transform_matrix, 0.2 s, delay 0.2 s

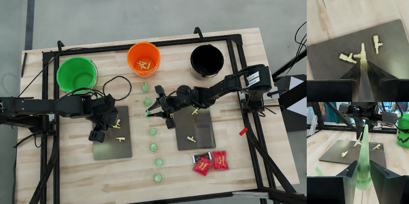R 5 0 102, -17 95 -26, 98 18 0, 17. L -23 170 73, -23 -34 -91, -94 32 12, 9. Camera -194 -6 1035, 25 -2 -97, -11 -99 -1
right matrix: -0.049 0.985 -0.168 0.005 0.259 0.175 0.950 0.000 0.965 0.003 -0.263 0.102; gripper: 0.017
left matrix: -0.246 -0.941 -0.234 -0.023 -0.886 0.316 -0.339 0.170 0.393 0.123 -0.911 0.073; gripper: 0.009

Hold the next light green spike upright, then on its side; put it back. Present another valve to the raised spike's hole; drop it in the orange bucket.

right matrix: -0.049 0.985 -0.168 0.005 0.259 0.175 0.950 0.000 0.965 0.003 -0.264 0.102; gripper: 0.000
left matrix: -0.249 -0.943 -0.219 -0.021 -0.879 0.315 -0.357 0.161 0.406 0.104 -0.908 0.074; gripper: 0.000
